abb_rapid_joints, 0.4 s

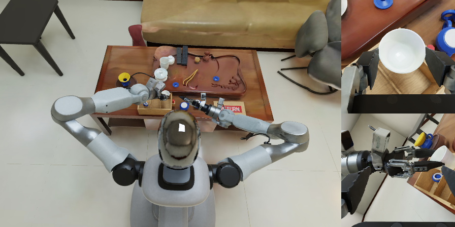R joints -130 -27 72 115 140 6 -38, 467 -21 209, 41 91 4, 48 -18 -86, 85. L joints 107 45 -72 -114 -123 23 -13, 535 79 132, 50 -41 -76, -63 -78 1, 54. Camera -157 22 1176, 47 1 -88, 4 -100 1
T_ROB_R: MoveAbsJ [-129.8,-27.2,71.7,114.7,139.9,6.0,-37.7], vmax, fine, tool0;
T_ROB_R: g_MoveTo 84.9;
T_ROB_L: MoveAbsJ [106.7,44.8,-72.1,-113.8,-122.5,23.3,-13.1], vmax, fine, tool0;
T_ROB_L: g_MoveTo 54.0;

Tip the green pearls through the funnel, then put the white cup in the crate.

T_ROB_R: g_MoveTo 85.1;
T_ROB_L: MoveAbsJ [111.8,45.7,-70.6,-113.5,-119.1,18.3,-13.7], vmax, fine, tool0;
T_ROB_L: g_MoveTo 47.8;
